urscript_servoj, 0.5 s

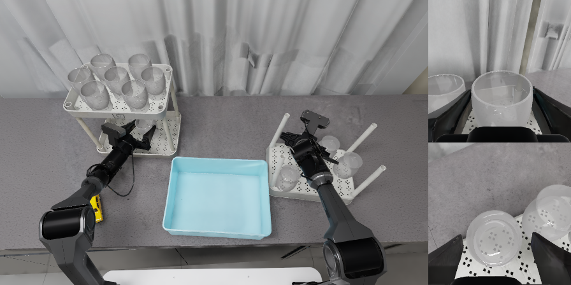R joints 9 95 -79 -31 48 55, 443 -323 111, 55 -34 -76, -53 -85 0, 81. L joints 9 113 -62 46 -54 -38, 540 232 102, 88 -48 -6, -47 -87 12, 69. Camera 1 -8 852, 52 -1 -85, -2 -100 0
servoj([0.1544, 1.6541, -1.3704, -0.5482, 0.8299, 0.9674]) # right
rq_move(47) # right
servoj([0.1506, 1.9694, -1.0867, 0.8092, -0.9447, -0.6654]) # left
rq_move(78) # left

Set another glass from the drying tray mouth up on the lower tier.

servoj([0.1390, 1.6646, -1.3503, -0.5587, 0.7806, 0.9866]) # right
rq_move(121) # right
servoj([-0.0356, 2.1116, -1.3983, 0.6797, -0.6713, -0.5350]) # left
rq_move(104) # left
